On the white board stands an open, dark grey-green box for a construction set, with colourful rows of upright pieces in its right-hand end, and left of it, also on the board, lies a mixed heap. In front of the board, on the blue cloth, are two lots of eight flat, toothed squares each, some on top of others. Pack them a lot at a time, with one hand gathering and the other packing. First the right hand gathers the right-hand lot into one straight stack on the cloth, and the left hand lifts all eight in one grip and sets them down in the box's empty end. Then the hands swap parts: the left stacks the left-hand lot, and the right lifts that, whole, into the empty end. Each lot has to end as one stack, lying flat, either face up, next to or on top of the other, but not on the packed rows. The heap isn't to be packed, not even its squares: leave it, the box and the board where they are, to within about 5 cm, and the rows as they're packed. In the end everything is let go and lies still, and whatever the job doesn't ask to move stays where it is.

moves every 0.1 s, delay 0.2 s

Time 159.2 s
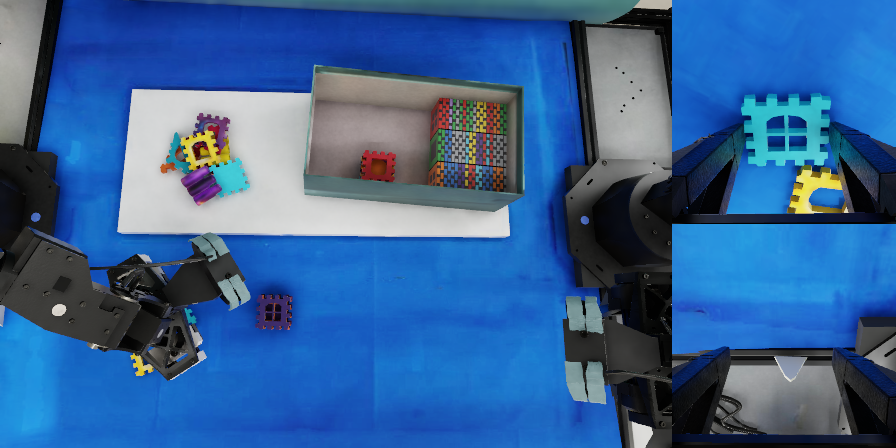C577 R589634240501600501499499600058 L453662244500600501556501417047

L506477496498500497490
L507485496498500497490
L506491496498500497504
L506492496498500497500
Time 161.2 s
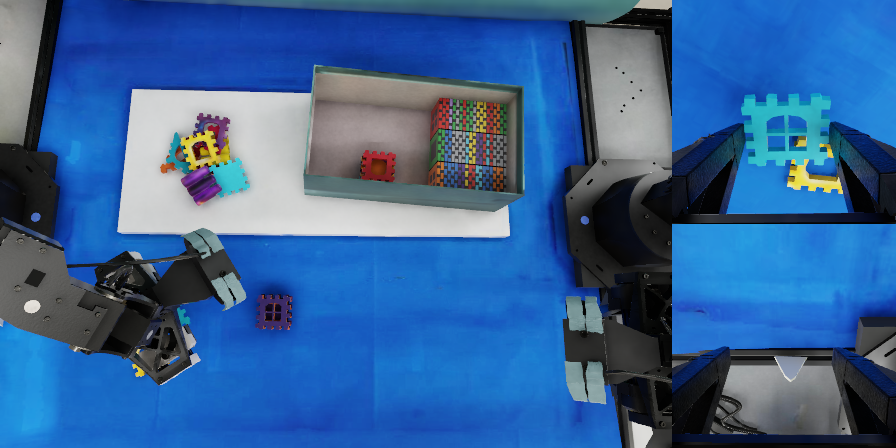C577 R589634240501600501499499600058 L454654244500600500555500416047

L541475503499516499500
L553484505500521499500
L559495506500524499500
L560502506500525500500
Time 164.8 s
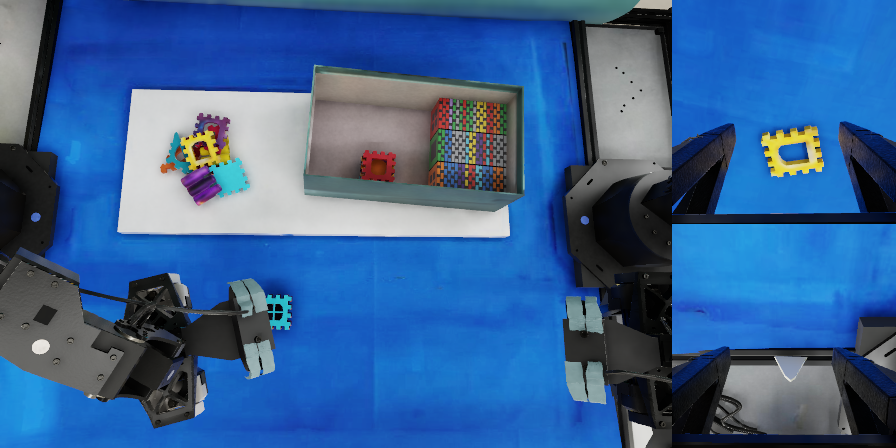C577 R589634240501600501499499600058 L460647235501600500529500404058

L477525496500497501500
L490520501
L494514503
L494508503
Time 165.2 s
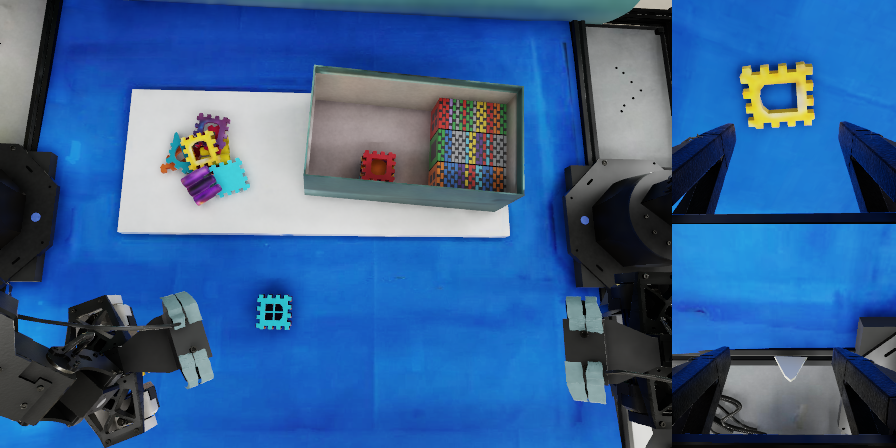C577 R589634240501600501499499600058 L447651230502600499538498407058

L495507503
L494507503
L495507503
L496504502
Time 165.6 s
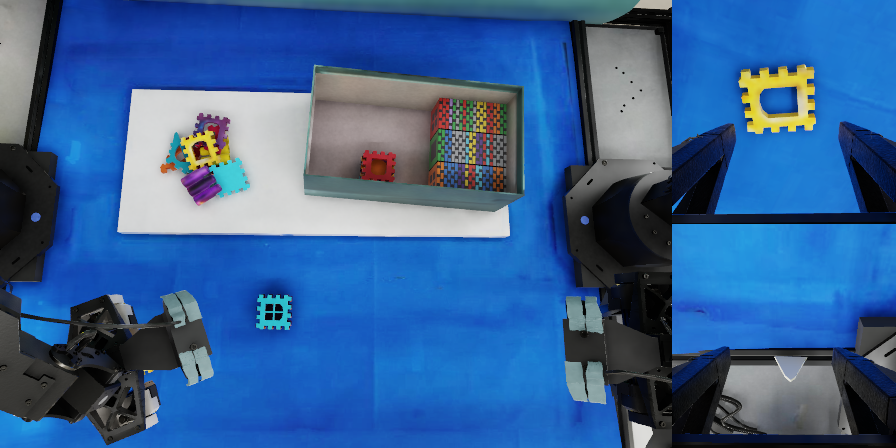C577 R589634240501600501499499600058 L447653230502600499538498408058

L498503501
L498502500
hold
hold
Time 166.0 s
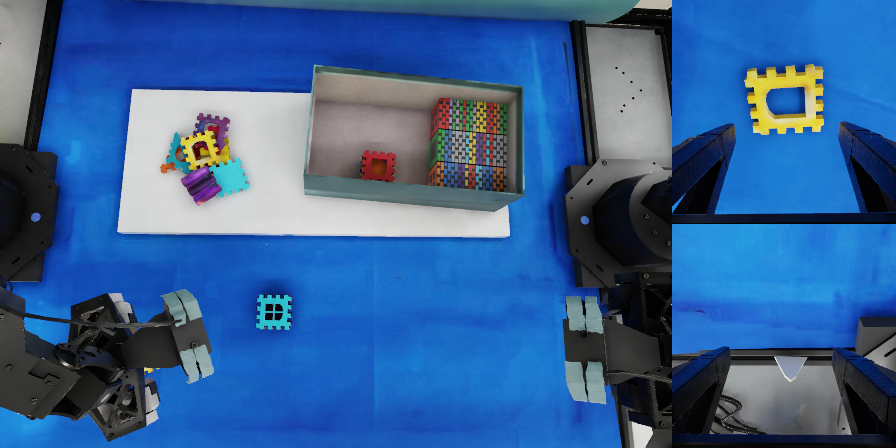C577 R589634240501600501499499600058 L446654231500600500538500408058

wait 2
L499513500500498500500
L498527501500495500500
L498526501500496500500
L499517500
L500508500
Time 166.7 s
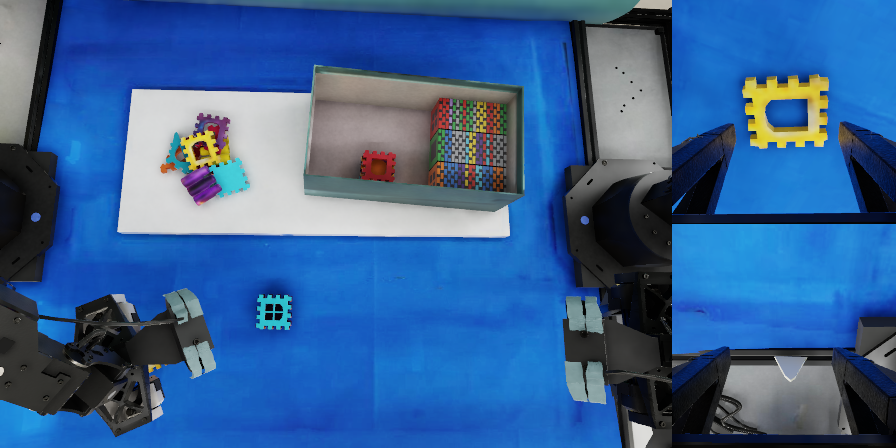C577 R589634240501600501499499600058 L445661231500600500542500409058

L500503500
hold
hold
L500502500500500500494
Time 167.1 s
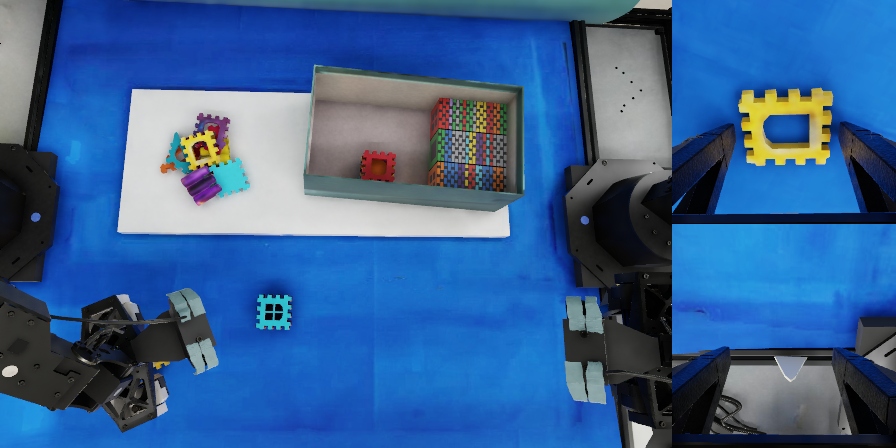C577 R589634240501600501499499600058 L446662231500600500542500409058

L500502500500500500494
L500501500500500500483
L499502500500500500486
L499502500500500500492
L499502500500500500493
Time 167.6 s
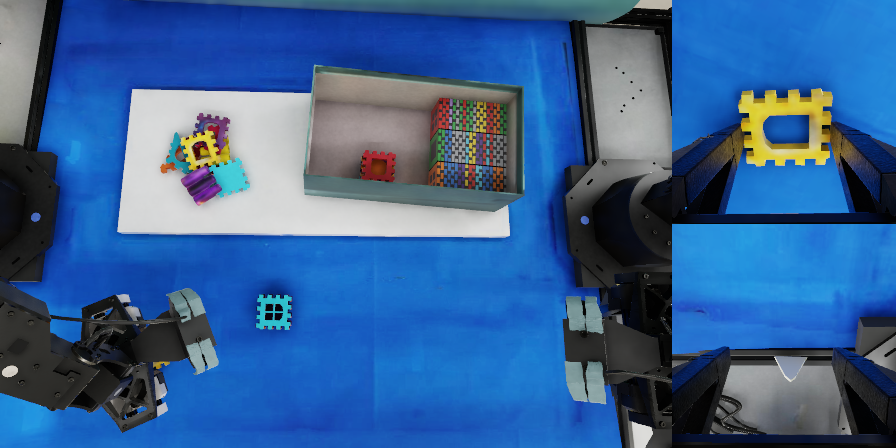C577 R589634240501600501499499600058 L446662231501600500542500409047

L499502500500500500493
L499502500500500500493
L499496500
L499489500
L500480500
L502472499
L504477497
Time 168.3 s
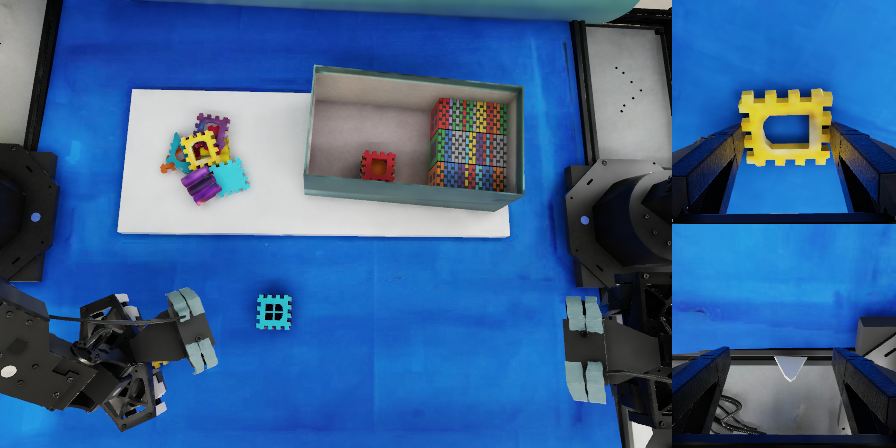C577 R589634240501600501499499600058 L445661231499600501542501409047

L506485495498500498504
L506491495498500498490
L506492495
L507492495498500498504
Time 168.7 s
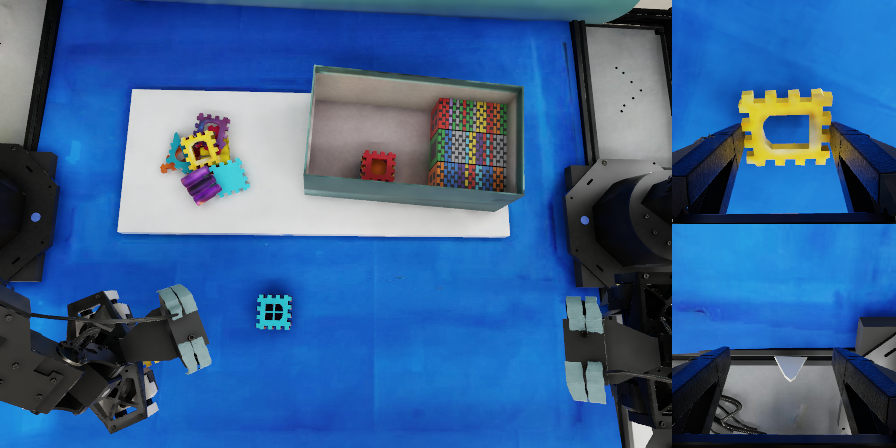C577 R589634240501600501499499600058 L444657232498600502542502409047

L506492496
L505494497
L503496498
hold
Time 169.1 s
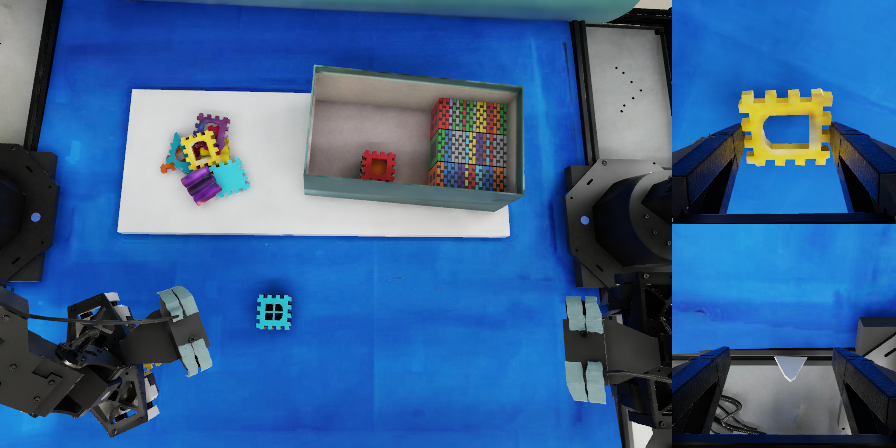C577 R589634240501600501499499600058 L445656231499600501542501409047

hold
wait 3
L507490502500502499500
L514479504500504499500
L534473512500509499500
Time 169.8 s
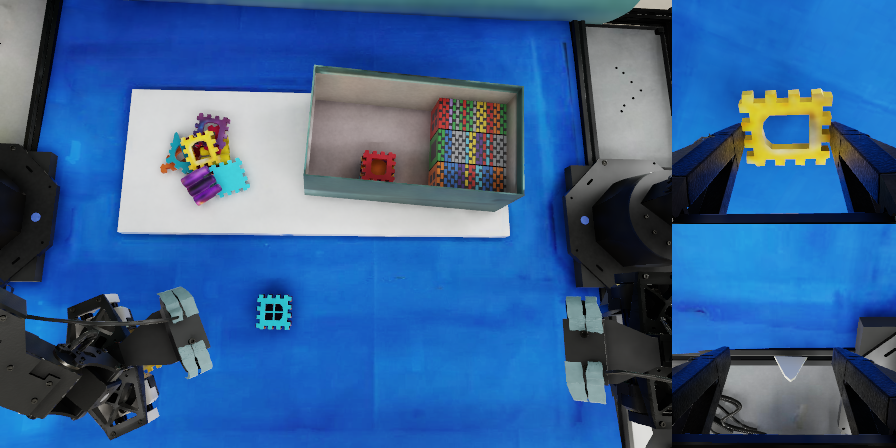C577 R589634240501600501499499600058 L446654230500600500541500409047

L550473519499512499500
L565483524500515499500
L570495526500516500500
L570503526501517501500
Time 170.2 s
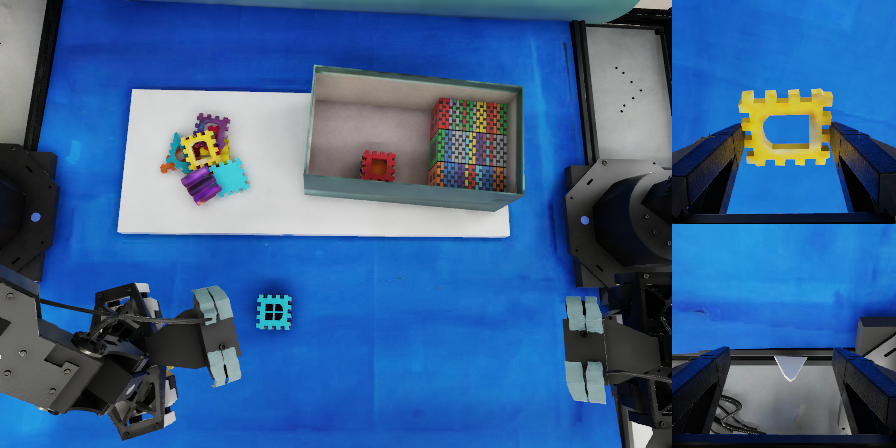C577 R589634240501600501499499600058 L461644235503600499525498403047

L571505526501517501500
L554515520501512500500
L537523514500507500500
L518522507500503500500
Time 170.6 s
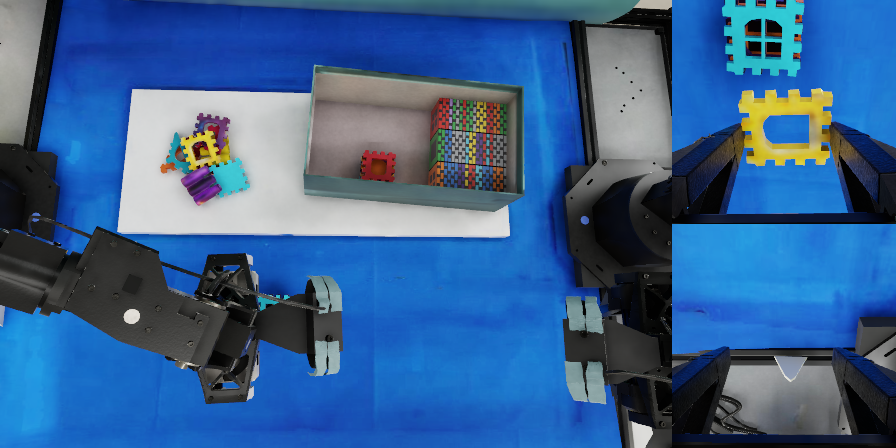C577 R589634240501600501499499600058 L482645243502600500505500400047

L508517502
L503510501
L502506502
L501504502
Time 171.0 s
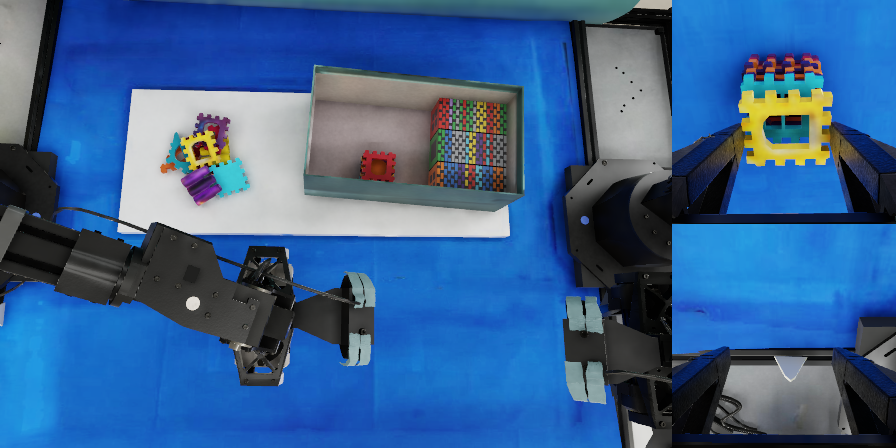C577 R589634240501600501499499600058 L488651245503600500500500400047

L501503502
L501503502
L501503502
L501503502
L500502502
hold
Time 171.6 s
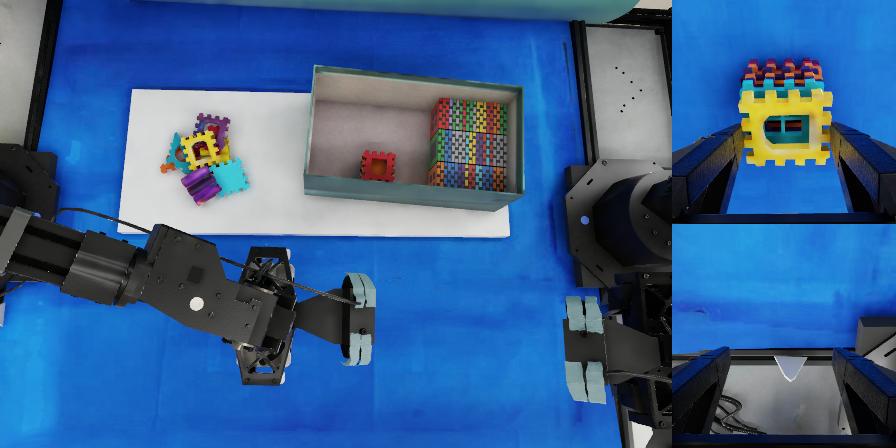C577 R589634240501600501499499600058 L488652245502600500500500400047

hold
hold
L500500501500500501514
L500500501500500501512
R490500501 L500487500500500500508
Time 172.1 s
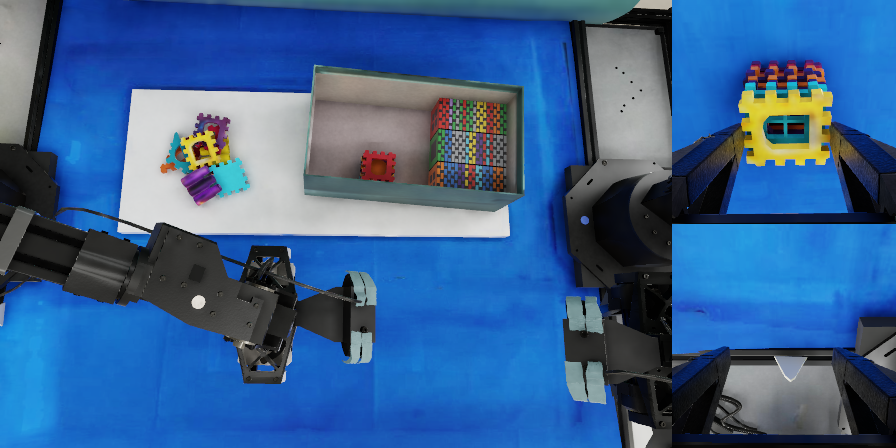C577 R589634240501600501499499600058 L489652246502600500501500400048

R480500502 L501474500
R457500504 L487461498
R439500505 L473449496
R425500506499503501500 L447461493
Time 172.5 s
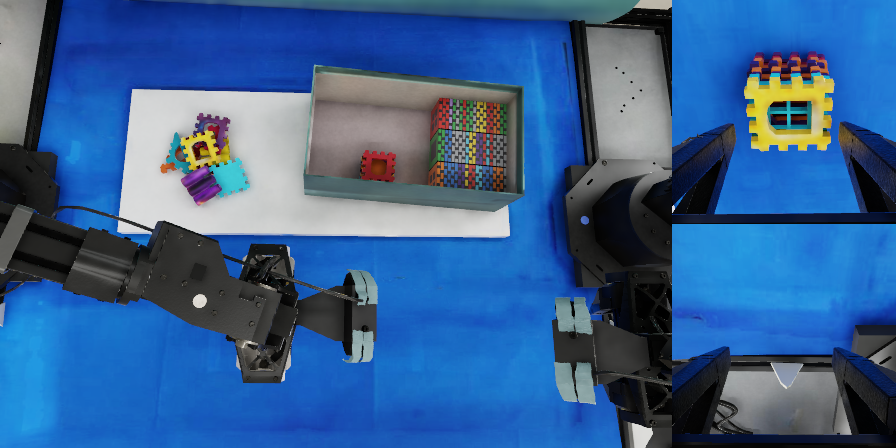C577 R586635240502600501497499600058 L488649246500600500501500400058

R419500507499503501500 L425479489
R416499507 L414490488
R415499508 L411493490
R414499508 L411494491
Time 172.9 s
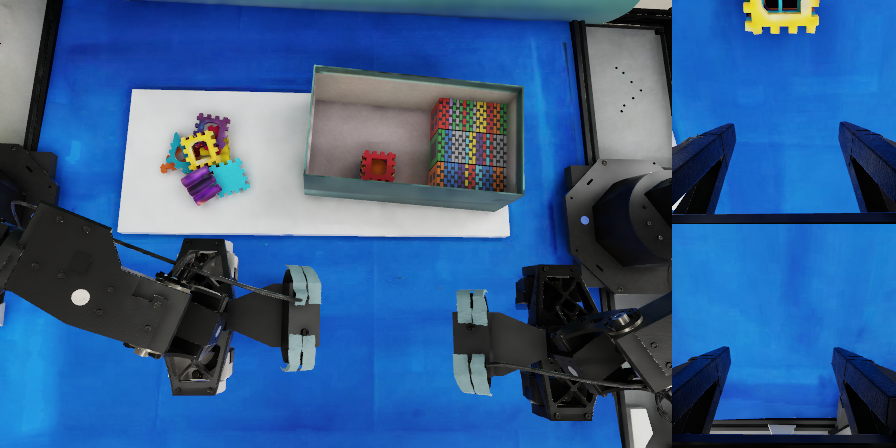C577 R561636241502600501499499600058 L470637244502600500502500400058

R415498508 L412495492
R415497509 L414498493
R415496510 L417499495501502502500
R415496510 L432500497502502502500
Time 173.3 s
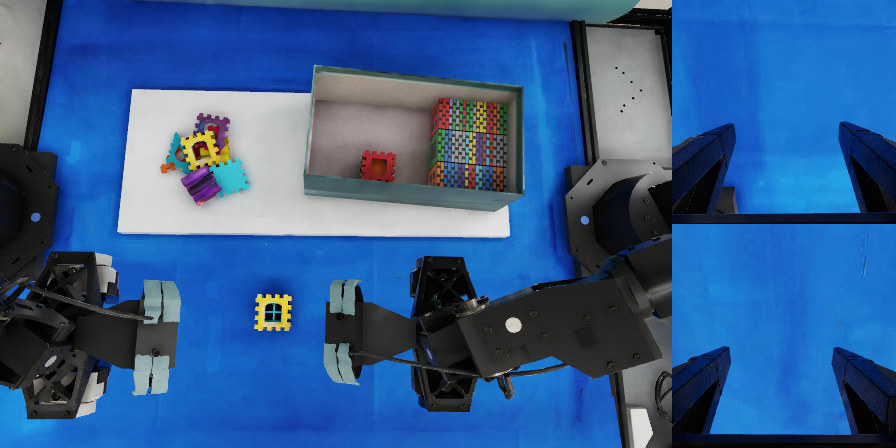C577 R532637242503600501499499600058 L441634239504600498502498400058

R415495510 L447502499502502502500
R421498510499501503500 L469504502502501502500
R428501510499500503500 L485505503
R452506507499500503500 L494506504503500502500
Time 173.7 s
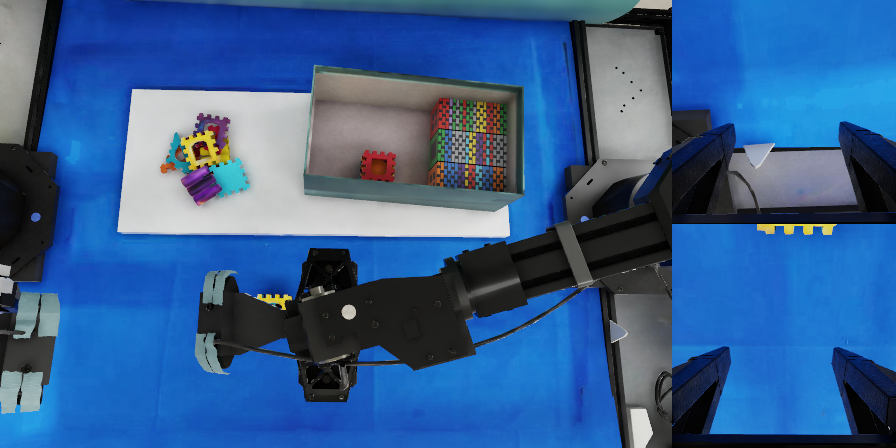C577 R503640244504600500499500600058 L419632236503600497501497400058

R472508505499501503500 L496506504503500502500
R486500502499501504500 L496506504503500502500
R491492502499500504500 L496506504503501501500
R493486501499500504500 L497504502
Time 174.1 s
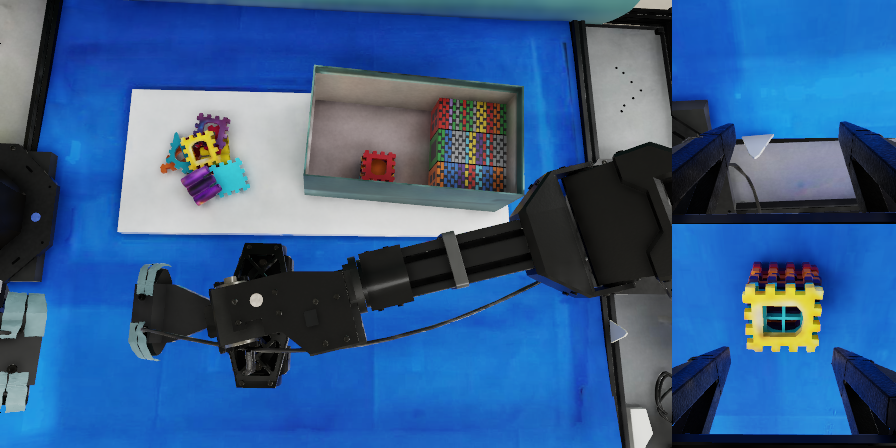C577 R489647245505600501499500600058 L418632236503600497501497400058

R494485501499500504500 L498503502
R495485501499500504500 L499502501
R495484502499500504500 L499501501
R495485502499501503500
